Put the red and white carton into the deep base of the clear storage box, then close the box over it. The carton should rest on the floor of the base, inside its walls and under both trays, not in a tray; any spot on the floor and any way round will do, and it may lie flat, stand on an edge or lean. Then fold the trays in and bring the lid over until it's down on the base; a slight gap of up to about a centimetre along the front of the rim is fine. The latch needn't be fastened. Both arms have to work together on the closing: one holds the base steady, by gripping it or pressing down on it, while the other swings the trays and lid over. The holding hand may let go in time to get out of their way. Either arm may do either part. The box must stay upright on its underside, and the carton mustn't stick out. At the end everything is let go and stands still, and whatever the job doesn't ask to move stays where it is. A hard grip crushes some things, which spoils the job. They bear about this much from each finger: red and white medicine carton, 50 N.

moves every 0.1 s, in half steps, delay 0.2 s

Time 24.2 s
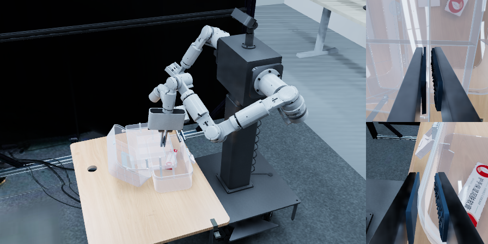C534 R498798641535550421409498458013e498773764 L476772598485599497597515520004e530728563

L528506505500500498500
L528508505
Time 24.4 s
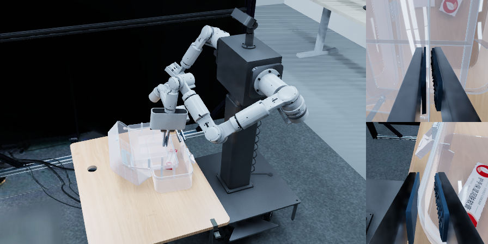C534 R498798641535550421409498458013e498773764 L478772599486599498597514520004e531729563

L526508504501500498500
L526510504
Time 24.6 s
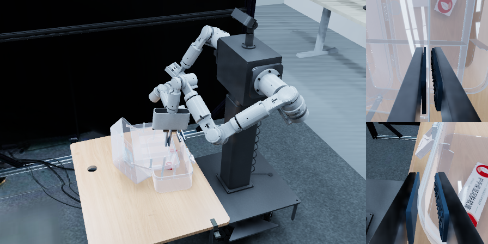C534 R498798641535550421409498458013e498773764 L481773599486599498597514520004e532731563

L526514506500502498500e505508488
L528514505499502496500e505506486
